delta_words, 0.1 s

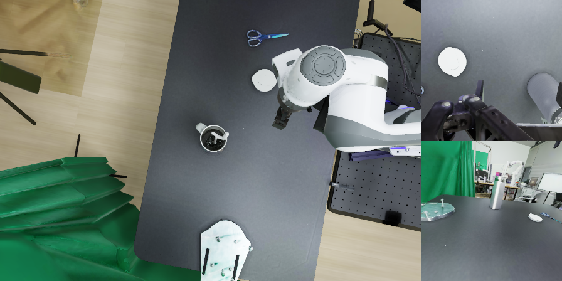R 198 888 136, 4 100 -5, -41 -3 -91, 77. Camera 1257, 0 100 5, 100 0 0

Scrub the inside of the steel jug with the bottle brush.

R left 31 down 2 near 16 cw 1 tipleft 1 close 4
